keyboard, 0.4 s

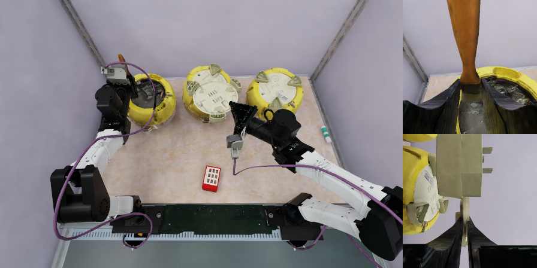R 82 543 420, -84 2 55, -1 -100 2, 4. L -298 546 568, 1 -10 99, 99 11 0, 24. Camera 852, -3 87 50, 100 4 0

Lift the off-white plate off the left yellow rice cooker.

R> d39 r14 w18 e7 x4 L> d8 r26 s6 k3 l3 x24
